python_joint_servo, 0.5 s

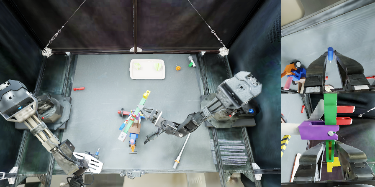R joints 28 15 41 -116 75 57, -31 -18 186, 51 86 1, -5 2 100, 18. L joints -51 14 19 14 63 50, -240 200 61, 22 -11 -97, 33 94 -4, 12. Camera -319 -5 974, 41 -2 -91, -2 -100 2
right.servo_j([0.494, 0.261, 0.713, -2.020, 1.303, 0.998])
right.gripper.move(0.018)
left.servo_j([-0.889, 0.253, 0.336, 0.251, 1.096, 0.872])
left.gripper.move(0.012)

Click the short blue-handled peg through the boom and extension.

right.gripper.move(0.000)
left.servo_j([-0.811, 0.188, 0.361, 0.243, 1.090, 0.545])
left.gripper.move(0.000)
